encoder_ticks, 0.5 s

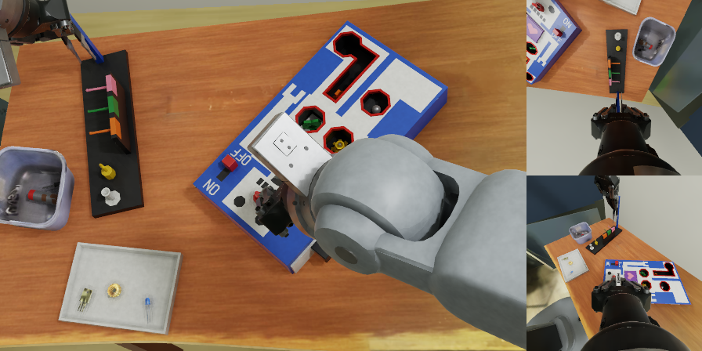R joints -10 41 -58 112 72 -41 16, 437 -35 93, 36 45 -82, 79 -61 2, 12. L joints -38 -57 109 -86 20 -8 43, 625 233 131, 40 10 -91, -24 97 0, 16. Camera 152 -199 850, 36 21 -91, 8 -98 -19
1930,2516,1390,3322,2870,1576,2229,12,1617,1398,3288,1074,2279,1958,2536,16

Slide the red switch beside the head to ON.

2094,2561,1245,3289,3032,1586,2286,12,1617,1398,3288,1074,2279,1958,2536,16
